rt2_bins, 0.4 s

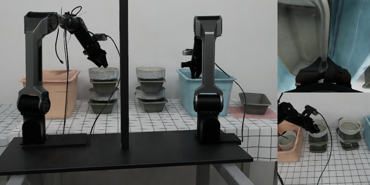R 439 -341 157, 39 2 -92, -3 100 1, 9. L 399 94 229, 39 -46 -80, 74 67 -3, 36. Camera -1043 -22 414, 98 -3 -22, -3 -100 0

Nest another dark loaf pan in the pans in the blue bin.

0 128 125 112 138 127 128 255 128 107 123 127 124 125 162
